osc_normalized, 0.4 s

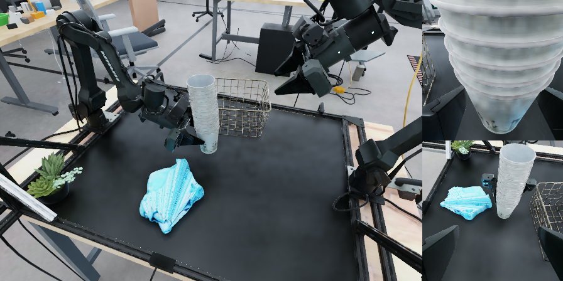R -44 -172 335, -11 74 -66, 99 16 1, 79. L -24 17 112, 5 -95 -30, -100 -5 0, 65. Camera -550 -184 593, 70 24 -67, 32 -95 0

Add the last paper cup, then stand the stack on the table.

[0.000, 0.000, 0.000, 0.000, 0.000, 0.000, -1.00, 0.113, 0.318, -0.080, -0.005, -0.006, 0.159, -0.53]
